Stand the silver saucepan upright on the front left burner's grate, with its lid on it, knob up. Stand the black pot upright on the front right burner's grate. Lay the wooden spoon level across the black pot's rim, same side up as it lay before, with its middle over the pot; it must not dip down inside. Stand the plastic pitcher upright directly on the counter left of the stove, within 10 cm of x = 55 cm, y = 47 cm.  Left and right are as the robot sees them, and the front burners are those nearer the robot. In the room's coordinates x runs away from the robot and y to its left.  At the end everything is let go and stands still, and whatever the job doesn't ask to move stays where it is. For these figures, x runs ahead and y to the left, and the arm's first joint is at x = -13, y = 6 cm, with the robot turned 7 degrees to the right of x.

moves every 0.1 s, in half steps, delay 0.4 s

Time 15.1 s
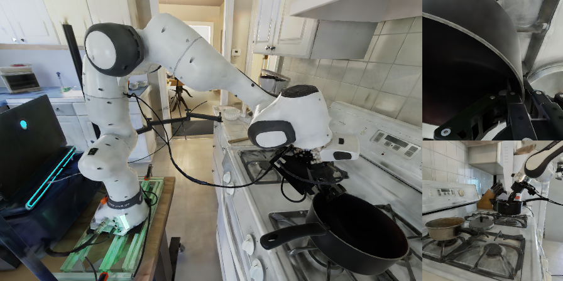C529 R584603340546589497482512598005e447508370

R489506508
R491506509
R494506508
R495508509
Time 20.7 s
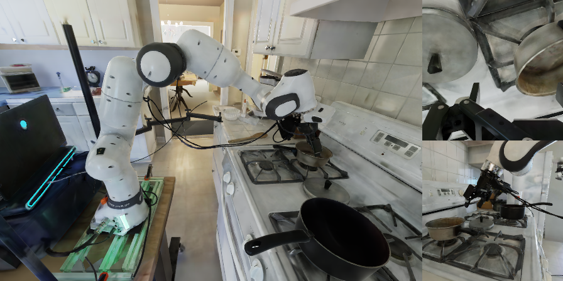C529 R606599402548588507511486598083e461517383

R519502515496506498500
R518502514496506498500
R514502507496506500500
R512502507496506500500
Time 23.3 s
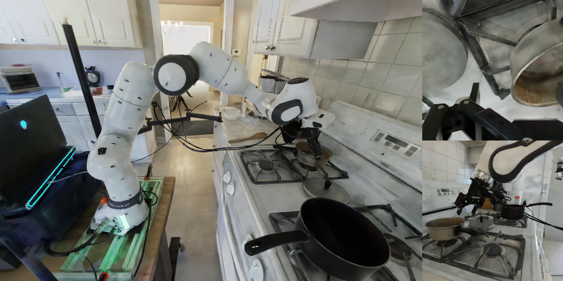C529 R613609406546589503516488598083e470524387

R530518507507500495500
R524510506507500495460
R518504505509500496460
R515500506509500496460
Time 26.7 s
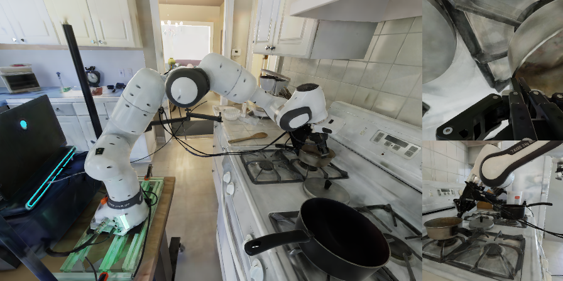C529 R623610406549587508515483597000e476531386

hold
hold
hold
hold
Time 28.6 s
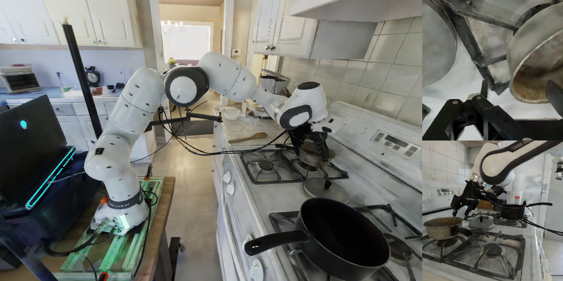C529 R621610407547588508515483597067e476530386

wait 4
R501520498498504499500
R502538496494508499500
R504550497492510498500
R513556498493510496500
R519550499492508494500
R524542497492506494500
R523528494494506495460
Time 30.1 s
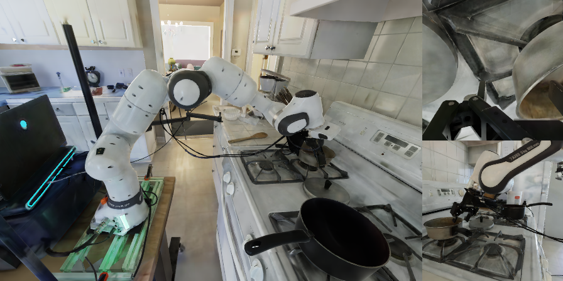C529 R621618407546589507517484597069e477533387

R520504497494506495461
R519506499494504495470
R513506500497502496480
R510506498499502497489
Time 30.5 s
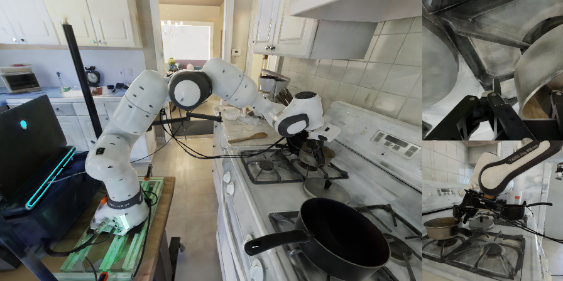C529 R621619407546589506518484597034e478533387

R503504495498500499494
R501504494498500499494
R498504495500500500494
R497506496
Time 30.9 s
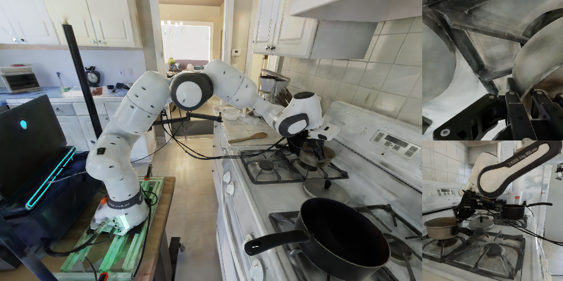C529 R623619407548588503519486597007e479535389

R497506496
R497506496
R496506498
R496484498
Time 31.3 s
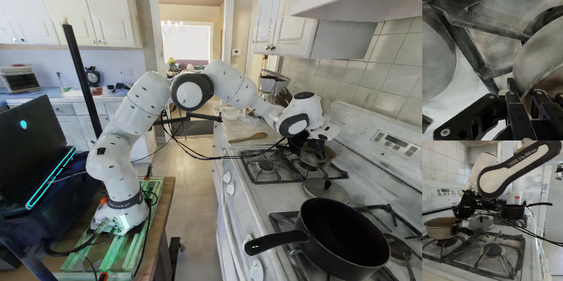C529 R624619407549587503520486597006e479535389

R496464498504500502494
R496448498505500503494
R496434500507500504494
R495432504508498502494
R494432511508498502494
R492440516508498502494
R488448519507496504494
R488452519507496504494
R488454519508496502494
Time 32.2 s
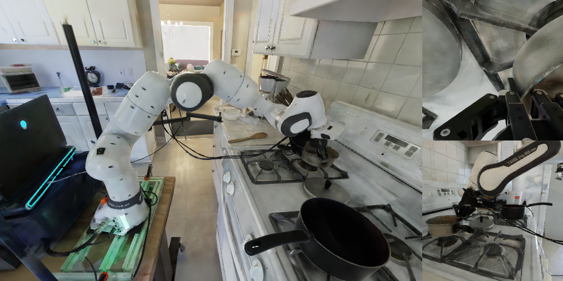C529 R625617404549587502521486597006e479535388

R490454519508496502494
R490454519508496502494
R489458517508496502494
R492470511506498501494
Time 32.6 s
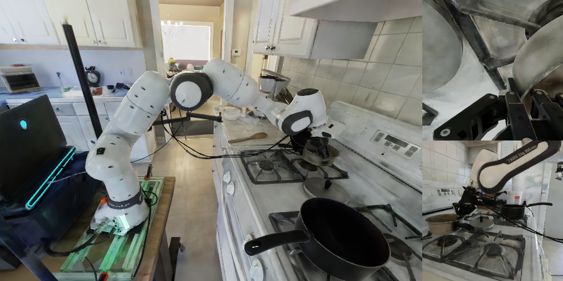C529 R625615404549587502521486597006e479534388

R495488506
R497504501
R498512499
R498512499
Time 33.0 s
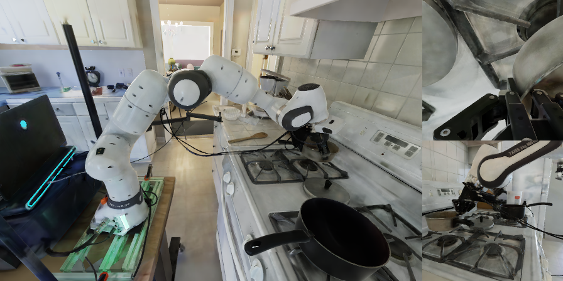C529 R624610406548587505520484597006e477533387

R501510498
R503506499
R504502500
R504500500
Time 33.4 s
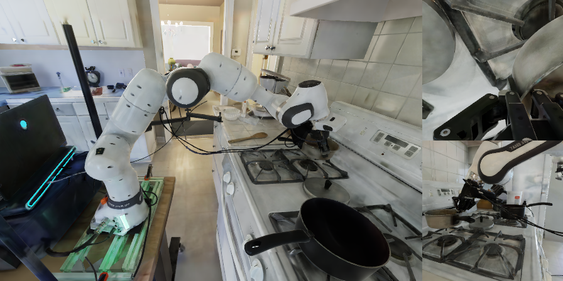C529 R623609407548588506520482596006e477532387

R506500501
R506500501
R506500501
R504500500
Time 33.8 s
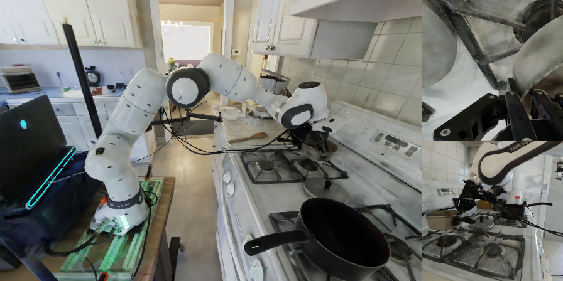C529 R623610406547588506520483596006e477532387

hold
hold
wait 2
R471500496500498500494
R440500493500494500494
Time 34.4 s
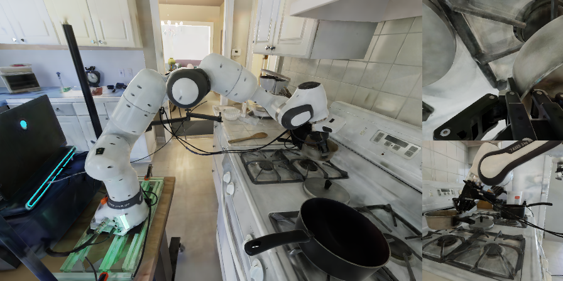C529 R623610406548588506520482596006e477532387

R428498491499494502494
R403494492501492503494
R387488491501490503494
R374486490501490503494
R366488488501490503494
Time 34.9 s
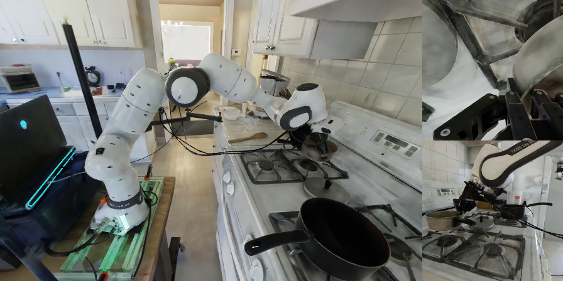C529 R622611406549587506519482597006e475530386

R363488486501490503494
R363490486501490503494
R363490485501490503494
R363490485501488503494
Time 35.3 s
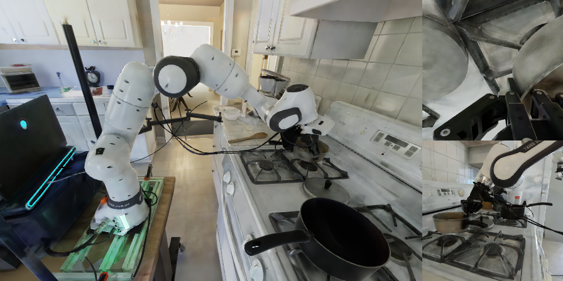C529 R611611405549587508515482597006e468523385

R365490486500488500494
R368492485500490500494
R376494487500490500494
R388496489500492500494
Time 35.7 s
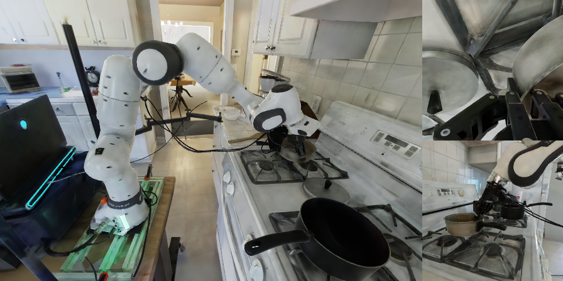C529 R596611403548587510511482598006e458514382

R414494491500494500494
R434500492
R447506493500496500494
R462506496
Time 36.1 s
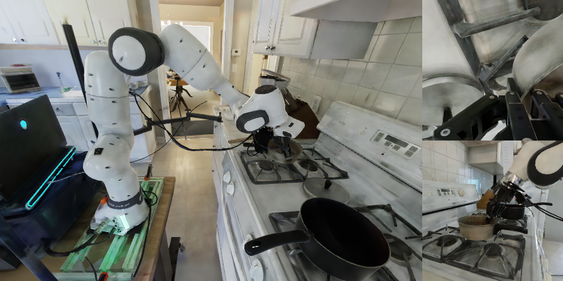C529 R581611402547587513507482598006e447508379

R471510496
R477510497
R479512498
R483512498
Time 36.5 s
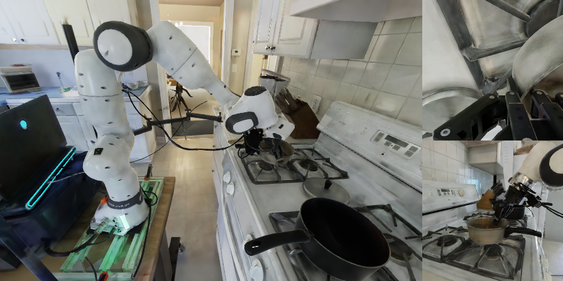C529 R573612401547587514505482598006e441506378

R487514500
R489514499
R494514499
R496512500
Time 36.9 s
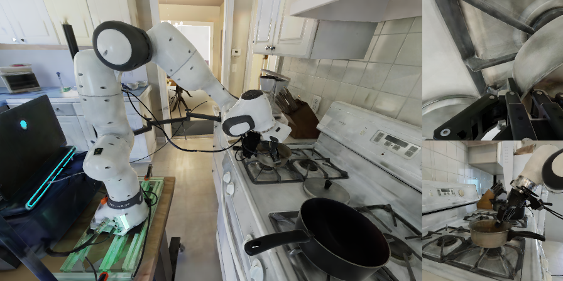C529 R571615401547587514505482598006e441506378

R496506500
R497504501500498500539
R496502500500498500539
R496502500499498502537
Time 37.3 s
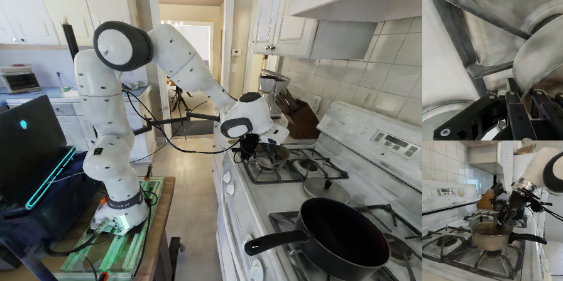C529 R570617400547587514505482598006e441506379

R494506499499498502528
R494506499499498502519
R494506499499498502511
R494506499
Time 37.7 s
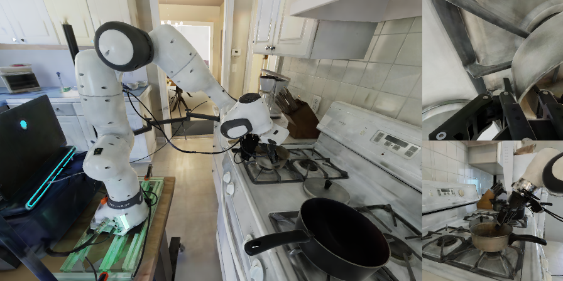C529 R570617401548587514505481598021e441506379

R494506499
R493504501
R496502500
hold
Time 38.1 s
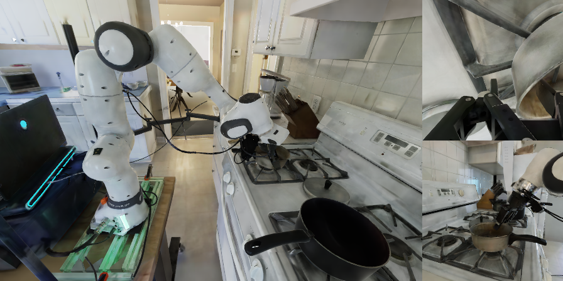C529 R570617400548587514504481598045e441506379

hold
hold
hold
hold
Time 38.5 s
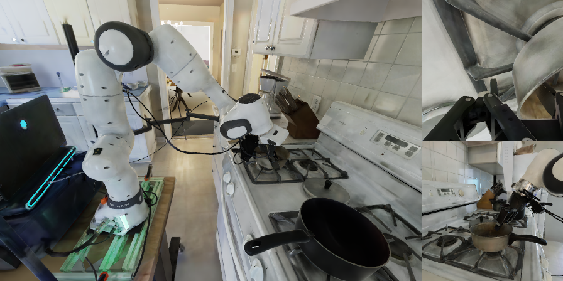C529 R570618400547587514504482598046e441506378

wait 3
R482466495
R464434490
R471404473497496501508
R480390456494494503508
R514418444488492505524
R550454440486492506517
R578486442486490506515
R597508445485490508518
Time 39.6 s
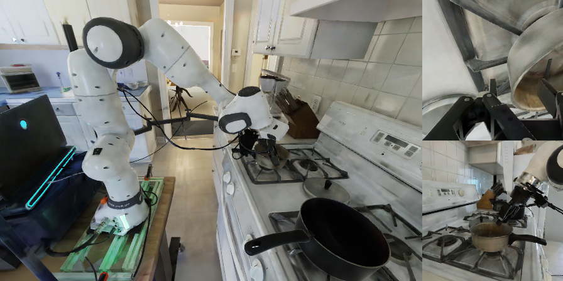C529 R567610400546587516503481598051e436504377

R609518447483488507512
R618522447483488507511
R620520448483490507500
R621518446483490507500
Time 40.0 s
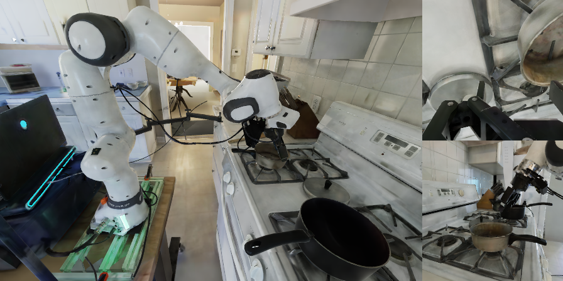C529 R570599392543589514500484599072e432503375

R618516447483490507500
R594516459486492504500
R586516461486494504500
R577516466486494504500
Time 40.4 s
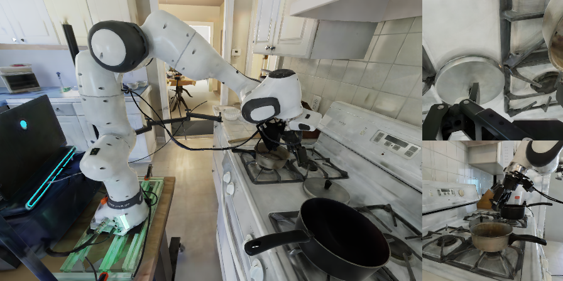C529 R582600386540591512494489599083e444507376

R572512466486494504500
R567512467487494502500
R561514469487496502500
R553514472487496502500
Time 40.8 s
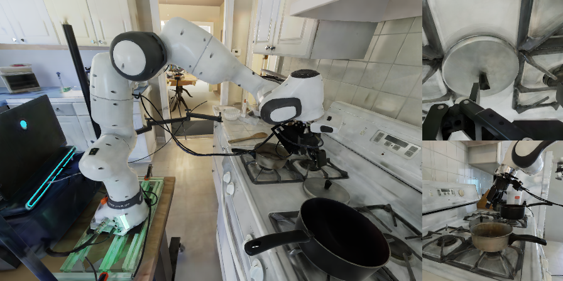C529 R593601381537592511491492599083e454512375

R543514478489498503500
R538514479490498502500
R536512478490498502500
R537512477488498501500
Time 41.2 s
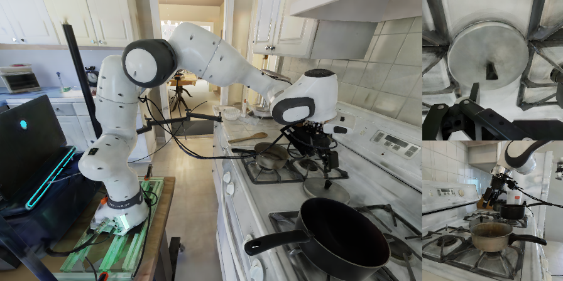C529 R600601378535593510488494599083e460515375

R537512477488498501500
R534514477488500501500
R530514482490500502500
R524514483490500502500
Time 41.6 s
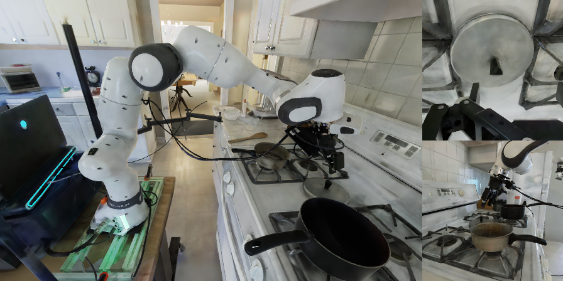C529 R603601377534594509487495599083e463517374

R522514484491500500500
R519512485491500500500
R519512485491500500500
R517512489493502501500
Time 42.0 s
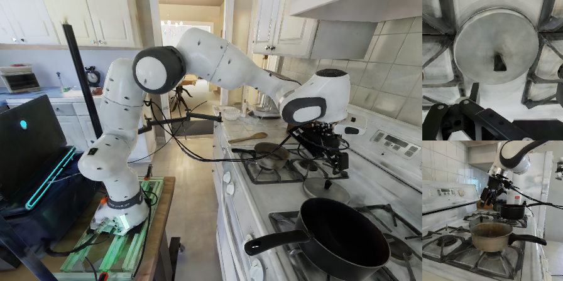C529 R605601376534594509486496599083e465519374

R512508495
R507504499
hold
R498498504
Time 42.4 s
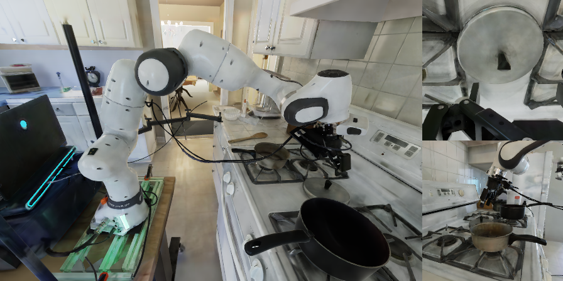C529 R606602374534594507485498599083e466520374

R496496503
R495498502
R496500500
R496500500
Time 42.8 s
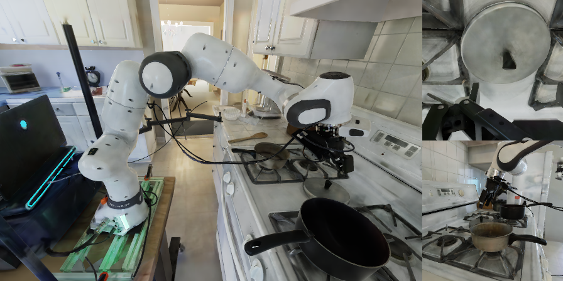C529 R608603373534594505486500599083e468521374

R496500500
R496500500
R496500500
R496500500
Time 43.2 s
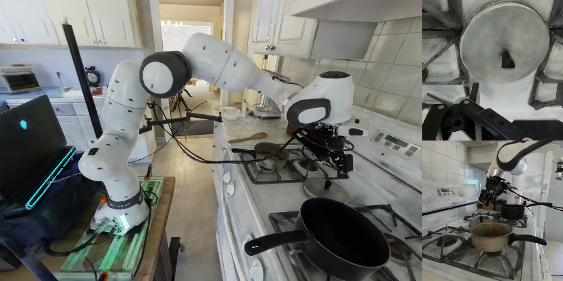C529 R608603374533594505487500599083e468522375

R501528498
R505558496
R507568495
R518578496
R524576497
R526566498501498494500
R527556501501498494500
R524542501501498494500
R523532503501498494500
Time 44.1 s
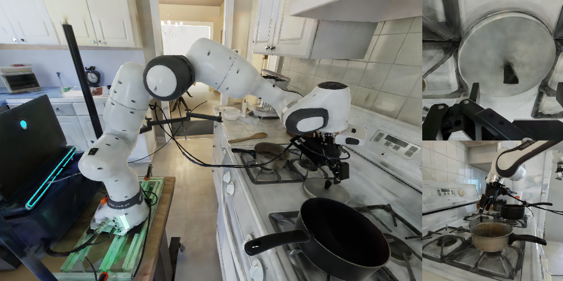C529 R607612373531595504487500599083e470523375

R520518504503498495500
R519510503503498495500
R519504503503498495460
R520502504503498495460
